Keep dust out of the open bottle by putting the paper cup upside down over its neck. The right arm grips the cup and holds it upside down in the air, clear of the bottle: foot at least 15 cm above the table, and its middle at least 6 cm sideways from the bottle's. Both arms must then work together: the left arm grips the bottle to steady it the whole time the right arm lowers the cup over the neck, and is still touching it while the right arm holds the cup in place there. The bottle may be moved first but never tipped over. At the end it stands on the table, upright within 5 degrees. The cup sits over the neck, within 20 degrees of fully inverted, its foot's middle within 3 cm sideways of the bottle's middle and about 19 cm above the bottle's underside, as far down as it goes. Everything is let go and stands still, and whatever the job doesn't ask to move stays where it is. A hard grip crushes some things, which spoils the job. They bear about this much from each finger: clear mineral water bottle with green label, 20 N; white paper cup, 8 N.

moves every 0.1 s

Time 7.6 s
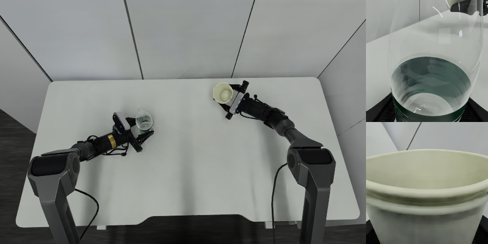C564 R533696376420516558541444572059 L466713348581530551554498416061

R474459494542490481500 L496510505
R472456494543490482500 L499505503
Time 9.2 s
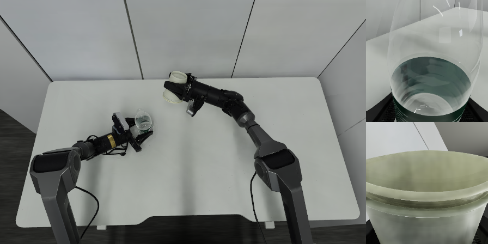C564 R485665367406484530480455413059 L466715349582528551553498415061

R471493489539502494500
R476495491533503496500
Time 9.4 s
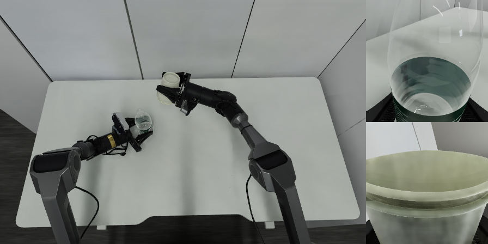C564 R481665365406482527479472406059 L466715349582528551553498415061

R485496495523503497500
R491496498516503498500
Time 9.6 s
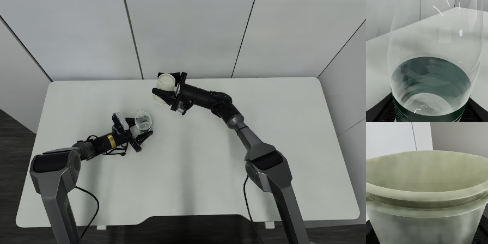C564 R477665363405479525477489403059 L466715349582528551553498415061

R496497500508502499500
R500497501504501500500
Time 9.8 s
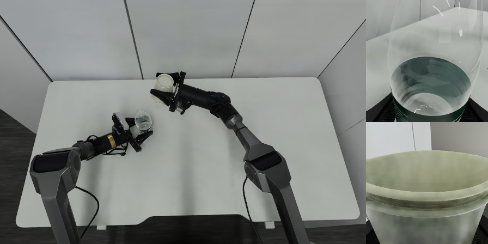C564 R476665363405479524477493403059 L466715349582528551553498415061

R501497502
R501498502
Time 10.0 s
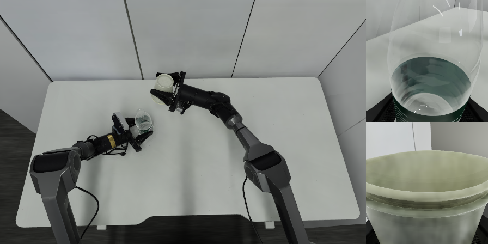C564 R476665363405479524477493403059 L466715349582528551553498415061

R501497501
R502498501
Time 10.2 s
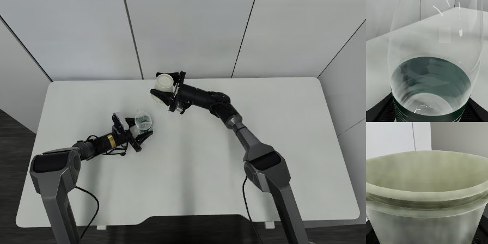C564 R476665363405479524476494403059 L466715349582528551553498415061

R502498501
R501498501
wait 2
R497497498
R495496496501499498500
R487494490501497496500
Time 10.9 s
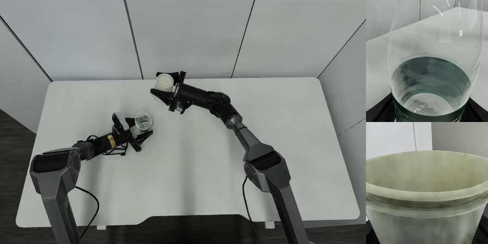C564 R476665364405479525476494403059 L466715349582528551553498415061

R479493484501496495500
R472493478501495494500
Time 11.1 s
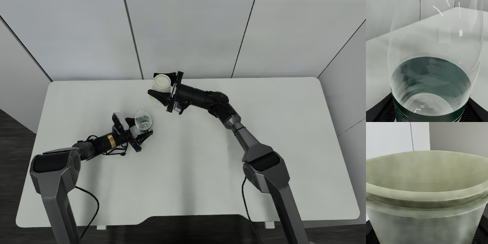C564 R472664362404482523478494403059 L466715349582528551553498415061

R469494475502494494500
R470495475502494494500
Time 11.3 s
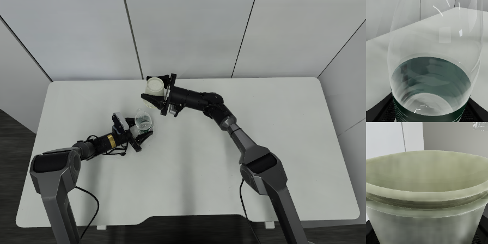C564 R467663358403484520481496402059 L466715349582528551553498415061

R472497477502495494500
R473503478502494492500
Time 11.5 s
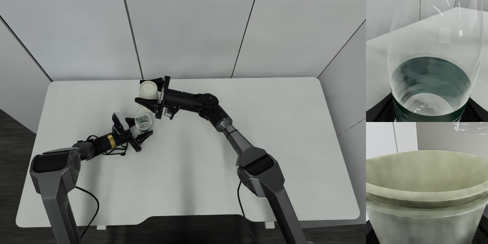C564 R463663354402487516484497401059 L466715349582528551553498415061

R474506479502494491500
R480516484502495493500
